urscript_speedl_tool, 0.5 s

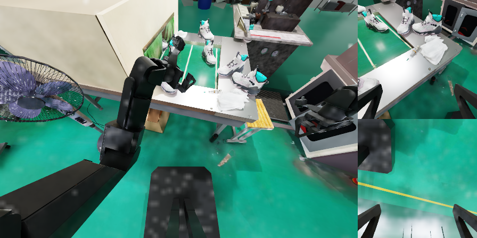R 535 383 155, 7 94 -33, 98 0 20, 99. L 25 268 360, 68 49 55, 63 0 -78, 99. Base. Camera 616, 0 87 49, 100 0 0

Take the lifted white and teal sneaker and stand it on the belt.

speedl(in_tool([0.000, 0.000, 0.000, 0.00, 0.00, 0.00]), a=5) # right
rq_move(2) # right
speedl(in_tool([0.000, 0.000, 0.000, 0.00, 0.00, 0.00]), a=5) # left
rq_move(2) # left
set_base([0.044, -0.022, 0.033])
